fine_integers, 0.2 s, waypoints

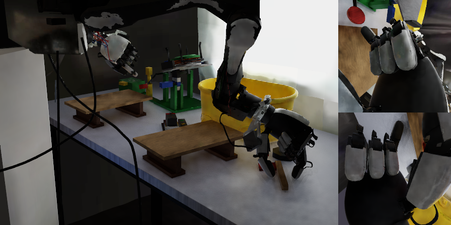R 351 -381 14, -14 -15 -98, -71 71 -1, 37, tips 33 106 75, 35 43 80, 22 77 10, 38 76 -3, 52 74 -17. L 393 326 130, 26 1 -97, 6 -100 1, 36, tips 32 -100 75, 33 -37 77, 21 -71 12, 36 -70 -1, 51 -70 -13. Camera -400 -886 438, 60 74 -30, 78 -63 0
35090,-38127,1392,11286,-27215,1292,3724,3300,10580,7545,3529,4304,8045,2230,7732,974,3824,7574,-316,5172,7404,-1741,39346,32611,13015,31122,1026,4062,3633,3207,-9965,7495,3313,-3703,7725,2128,-7094,1174,3552,-6994,-60,5113,-6963,-1278

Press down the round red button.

34698,-38044,4835,11284,-27145,1139,4821,3283,10717,7566,3524,4178,8079,2230,7732,973,3830,7575,-307,5176,7405,-1736,39343,32608,13009,31114,1028,4067,4242,3214,-9915,7485,3316,-3745,7713,2128,-7094,1173,3552,-6994,-61,5118,-6963,-1272
